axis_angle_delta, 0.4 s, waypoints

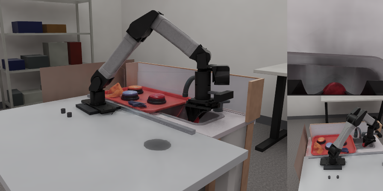R 251 -311 45, 0 -7 -100, -99 -14 1, 34. Camera -471 -969 383, 57 78 -24, 81 -59 0

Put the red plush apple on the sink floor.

position: 0.2 -0.2 -1.9; rotation: -0.73 -0.18 -0.66 0.5; gripper: 2.9
